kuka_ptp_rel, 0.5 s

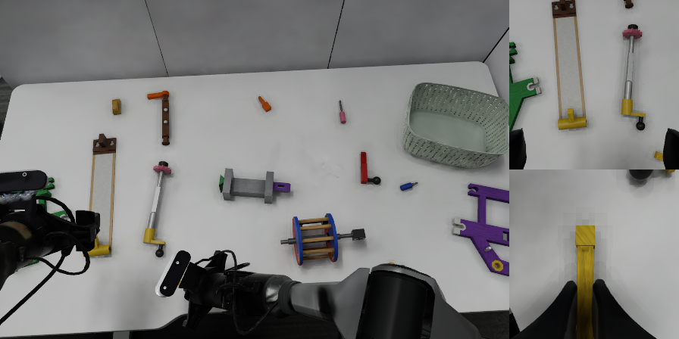R joints 70 124 -68 -15 9 18, 169 144 17, 21 49 -85, 91 -41 -1, 9. L joints 1 51 -52 0 62 1, 227 298 265, 51 -2 -86, -4 -100 0, 84. Camera 14 11 861, 43 0 -90, -4 -100 -2

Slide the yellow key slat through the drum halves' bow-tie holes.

R: PTP_REL {A1 -5.41, A2 -16.69, A3 7.87, A4 3.22, A5 5.16, A6 -23.04}
R: GRIP(0.0)
L: PTP_REL {A1 -7.02, A2 1.92, A3 11.04, A4 26.96, A5 -34.06, A6 -6.72}
L: GRIP(41.6)
